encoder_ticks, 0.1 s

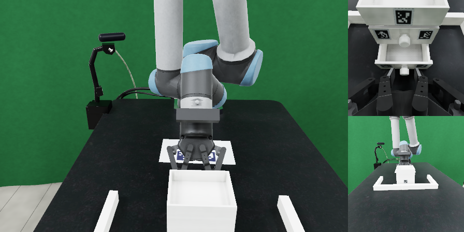R joints -210 -60 151 -216 -72 -24, 468 -27 34, 62 -1 -79, -1 -100 0, 39. Camera 988 -61 444, -91 -2 -42, -3 100 0
-338,1367,3768,-406,1223,1779,39

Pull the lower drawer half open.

-361,1299,3807,-370,1236,1759,50
